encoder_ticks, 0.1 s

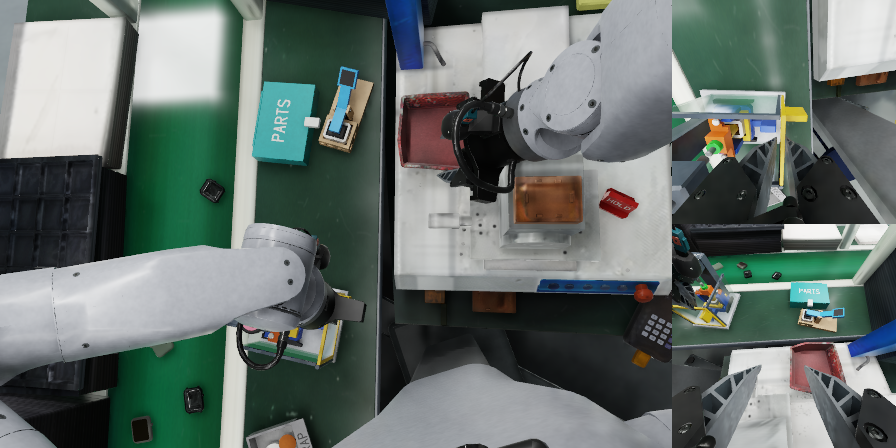R joints 34 -72 -89 -125 98 -25 -5, 308 -98 155, 24 52 -82, 91 -42 0, 49. L joints 4 -49 44 -125 -143 24 57, 162 138 72, -17 8 -98, -46 -89 1, 9. Camera 136 -40 829, 20 15 -97, -31 -93 -21
2432,1231,1033,623,3167,1764,1997,49,2096,1489,2544,625,421,2323,2691,9

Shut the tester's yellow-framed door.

2432,1231,1033,623,3167,1764,1997,50,2094,1489,2544,630,420,2324,2692,7
